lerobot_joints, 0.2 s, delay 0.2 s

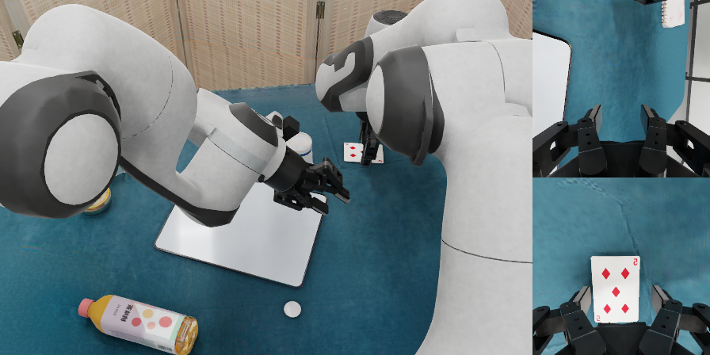R joints -4 41 -1 -99 2 140 48, 660 -306 23, -1 1 -100, -99 15 1, 68. L joints -15 30 -21 -117 -71 145 -7, 469 -195 98, -11 -74 -67, -10 -66 75, 45. Camera -102 -31 875, 63 -5 -77, -8 -100 0
{"right_j1.pos": -3.6, "right_j2.pos": 41.4, "right_j3.pos": -1.4, "right_j4.pos": -99.3, "right_j5.pos": 1.5, "right_j6.pos": 139.7, "right_j7.pos": 47.5, "right_grip.pos": 80, "left_j1.pos": -14.9, "left_j2.pos": 30.3, "left_j3.pos": -21.1, "left_j4.pos": -116.8, "left_j5.pos": -71.2, "left_j6.pos": 144.7, "left_j7.pos": -7.0, "left_grip.pos": 53}

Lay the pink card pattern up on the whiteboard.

{"right_j1.pos": -3.6, "right_j2.pos": 43.2, "right_j3.pos": -1.4, "right_j4.pos": -98.0, "right_j5.pos": 1.5, "right_j6.pos": 141.1, "right_j7.pos": 47.6, "right_grip.pos": 80, "left_j1.pos": -14.8, "left_j2.pos": 30.0, "left_j3.pos": -21.0, "left_j4.pos": -117.1, "left_j5.pos": -71.2, "left_j6.pos": 144.6, "left_j7.pos": -6.9, "left_grip.pos": 53}
